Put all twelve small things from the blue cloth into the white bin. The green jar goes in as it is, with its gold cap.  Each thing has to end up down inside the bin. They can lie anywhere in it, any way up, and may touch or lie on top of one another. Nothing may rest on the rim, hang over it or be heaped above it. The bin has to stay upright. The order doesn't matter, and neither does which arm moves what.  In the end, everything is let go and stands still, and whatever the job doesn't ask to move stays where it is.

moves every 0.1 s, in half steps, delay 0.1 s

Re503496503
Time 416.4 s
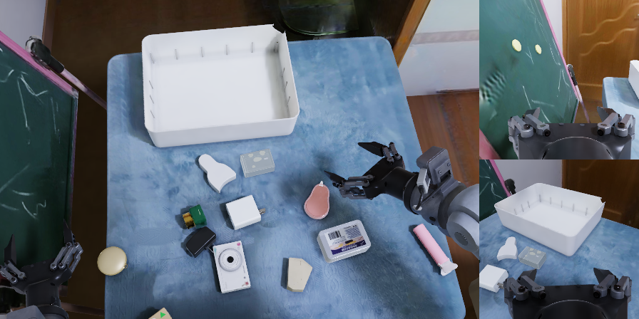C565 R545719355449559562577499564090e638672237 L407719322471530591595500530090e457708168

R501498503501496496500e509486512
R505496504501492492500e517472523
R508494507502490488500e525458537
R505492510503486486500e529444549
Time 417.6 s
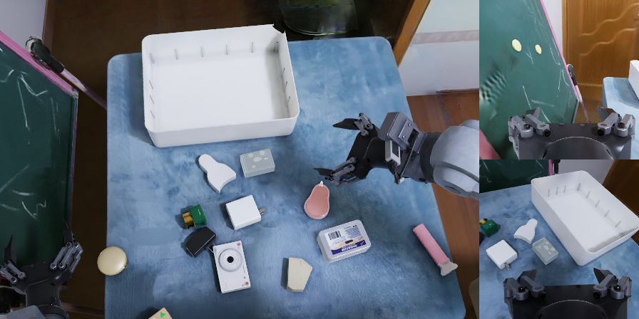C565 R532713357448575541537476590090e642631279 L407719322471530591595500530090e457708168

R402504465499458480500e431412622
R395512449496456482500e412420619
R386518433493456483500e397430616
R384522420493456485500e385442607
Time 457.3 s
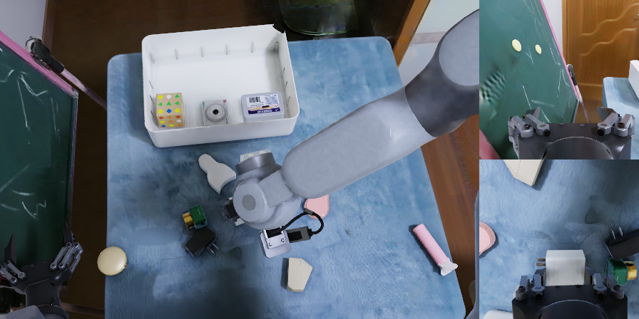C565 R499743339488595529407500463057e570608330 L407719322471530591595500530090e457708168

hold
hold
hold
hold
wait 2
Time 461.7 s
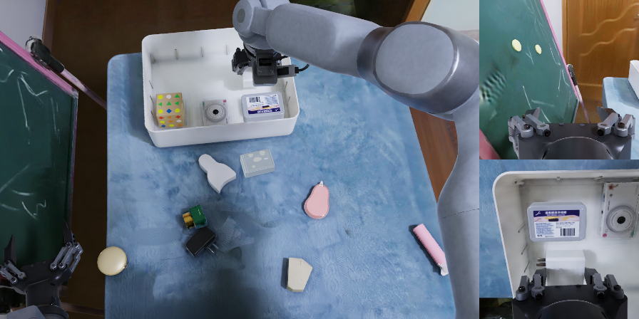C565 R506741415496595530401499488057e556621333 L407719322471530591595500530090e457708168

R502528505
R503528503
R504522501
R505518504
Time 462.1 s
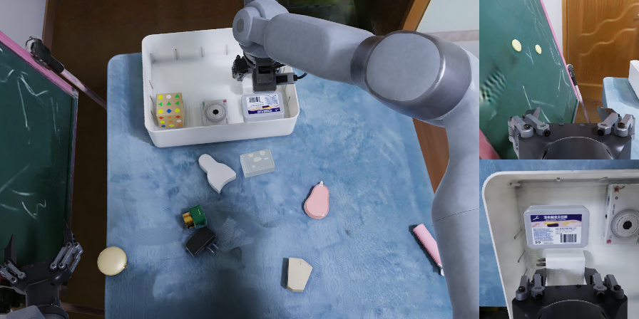C565 R506745416496595530401499488057e555624333 L407719322471530591595500530090e457708168

R503518503
R503518503
R503518503
R501512503501500498516
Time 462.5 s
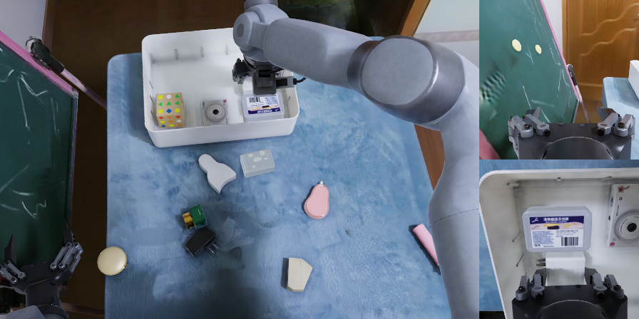C565 R506748416496595530401499489057e554626333 L407719322471530591595500530090e457708168

R504506501501500498516
R502502501500500500514
R504504501
R504504501
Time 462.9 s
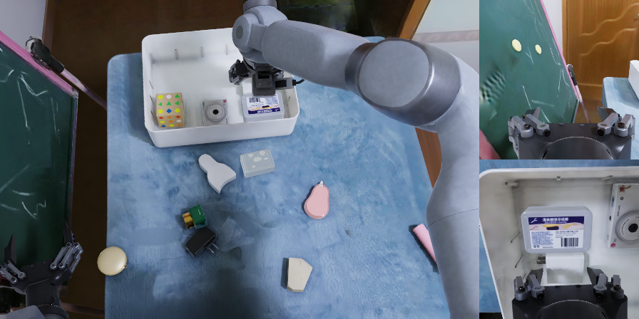C565 R506748416496595530401499489071e554627333 L407719322471530591595500530090e457708168

R504502501
R503504499
hold
hold
hold
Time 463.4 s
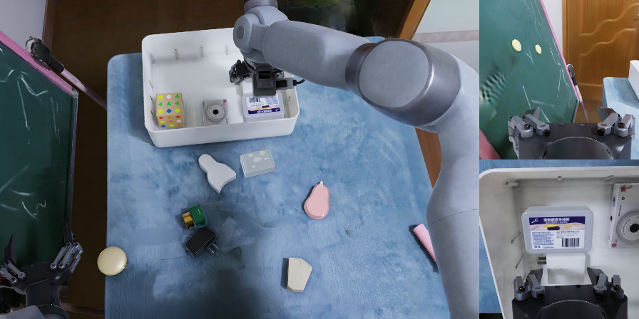C565 R507749416496595530401499489071e555626333 L407719322471530591595500530090e457708168

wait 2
R500476494
R503452486
R506420472502498501500
R511406457502494501500
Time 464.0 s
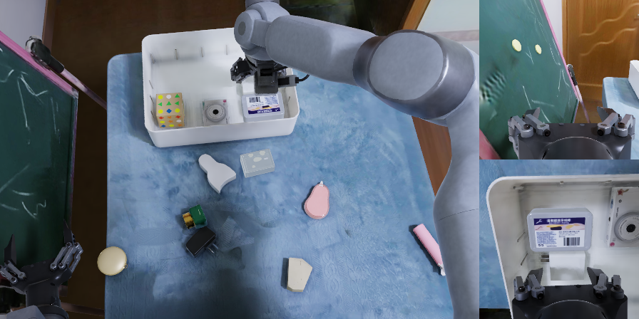C565 R508741413496595531401500488071e560619332 L407719322471530591595500530090e457708168

R525410437500492500500
R539420427500492500500
R543448428497492501500
R538470435497492501500
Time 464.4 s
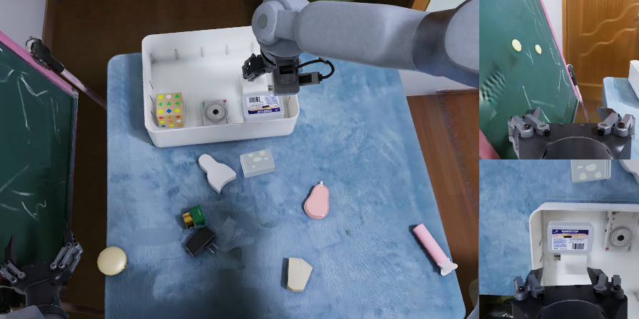C565 R514726403495595531401500484071e572605329 L407719322471530591595500530090e457708168

R541486440498492499500e553462477
R542490443500494500500e551466476
R546496444500494500500
R546502442500494500500
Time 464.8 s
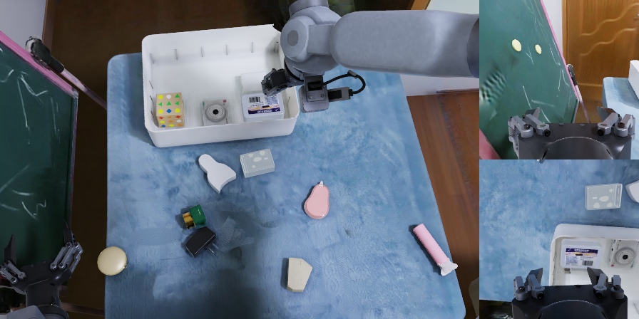C565 R525723391493595530402500479071e586597324 L407719322471530591595500530090e457708168

R546504444500494500495
R544506443497494501495
R543506445497494501494
R545506446500494500500
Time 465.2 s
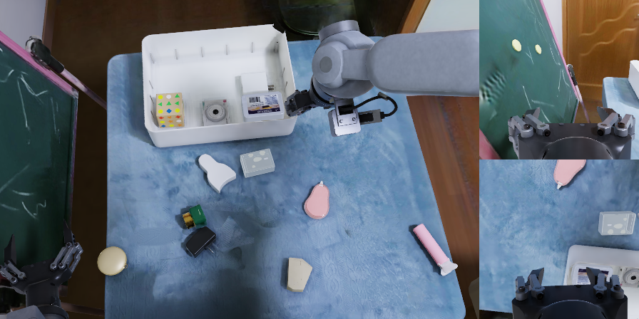C565 R533724381493595529403500476067e596596319 L407719322471530591595500530090e457708168

R543506445500494500495
R546506444499494502500
R545504446499494502495
R545506446500494500500
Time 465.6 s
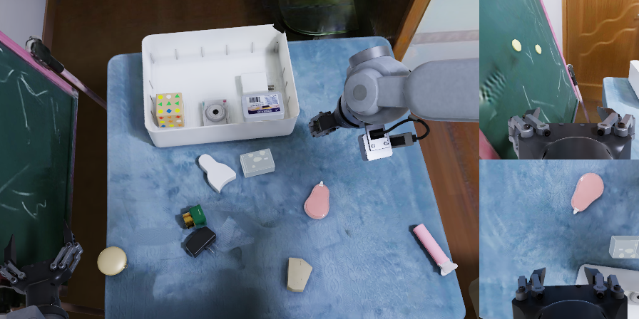C565 R543726371491595529404500472062e608597313 L407719322471530591595500530090e457708168

R543506445500492500495
R544506443499494502500
R544506443499494502495
R543506445498494499500e558516446
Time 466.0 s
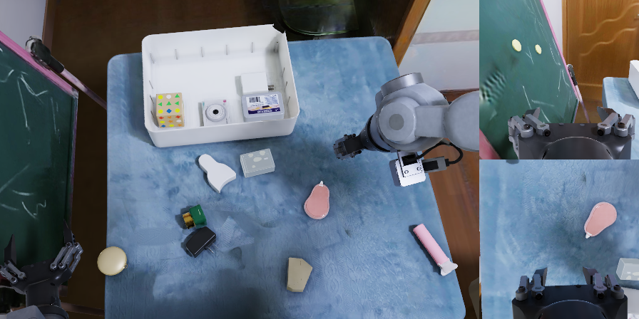C565 R553727361490595529406500467057e621600304 L407719322471530591595500530090e457708168

R543506445498494499495e557520442
R544504448499494502500
R543506445499496502500
R540506447499494502500e514460456
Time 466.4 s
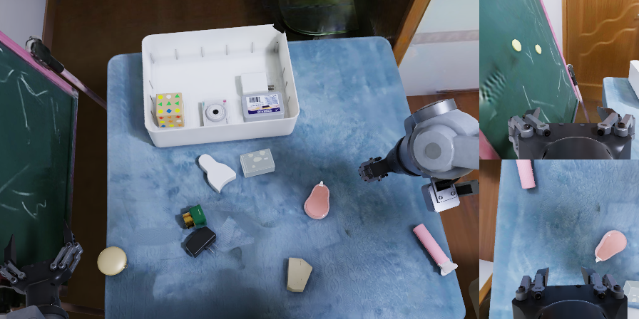C565 R563729351489595528407500463052e632603292 L407719322471530591595500530090e457708168

R542504447500494500500e487424472
R552504449501496498500
R549506445500494500500
R551508446
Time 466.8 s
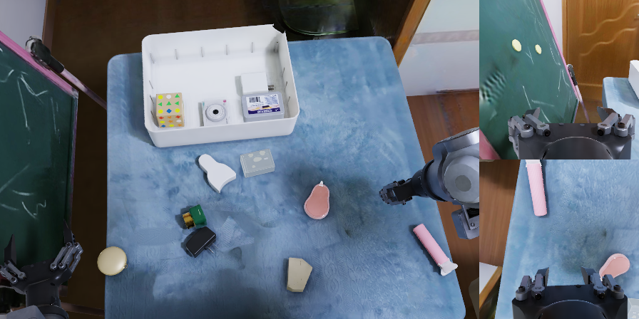C565 R572730341487595528409500459052e632592285 L407719322471530591595500530090e457708168

R551508446498496499500
R549508445498494499500
R549508447
R546510449500496500500e472464501
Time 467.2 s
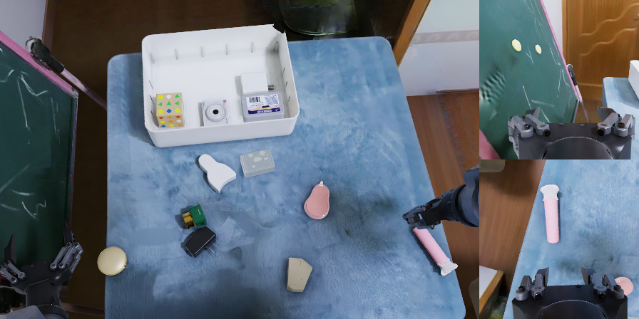C565 R582732330486595527410500456052e627582282 L407719322471530591595500530090e457708168

R527506467e479476505
R529510468
R523510470500498500500
R529510468
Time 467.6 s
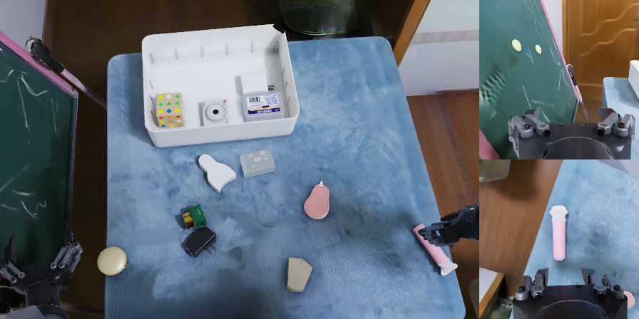C565 R589734323485595527411500454052e624578282 L407719322471530591595500530090e457708168

R515504482
R509508486500498500500
R507512488
R510514484
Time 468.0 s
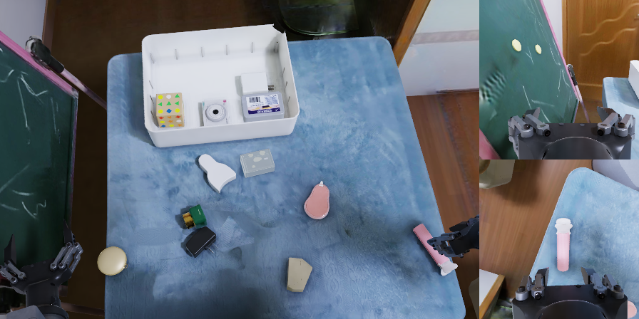C565 R592736319485595527412500453052e623577283 L407719322471530591595500530090e457708168

R510510491
R509510493
R507510492500498500500
R508510490
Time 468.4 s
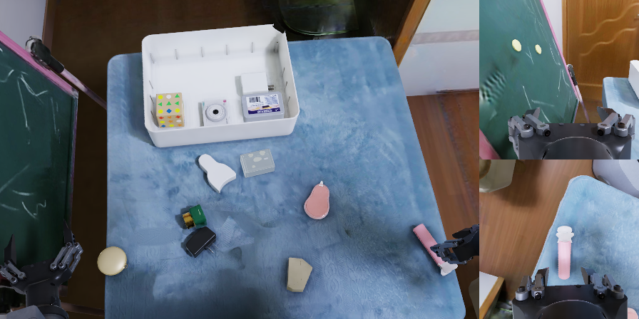C565 R594738318485595527412500452052e624579283 L407719322471530591595500530090e457708168

R506508494
R503504497
hold
hold
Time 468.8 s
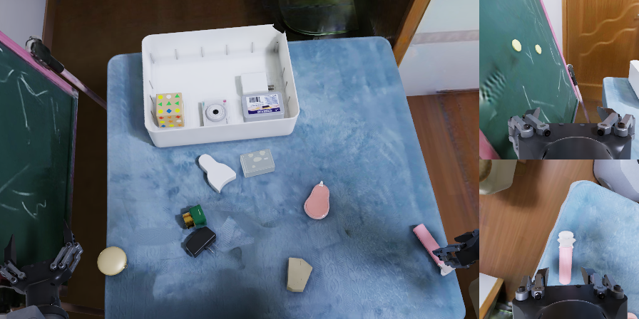C565 R595739317485595527412500452052e625580284 L407719322471530591595500530090e457708168

hold
R498516499
R497530497500502500500
R494538500500504500500
R493536508500504500500
R494532511
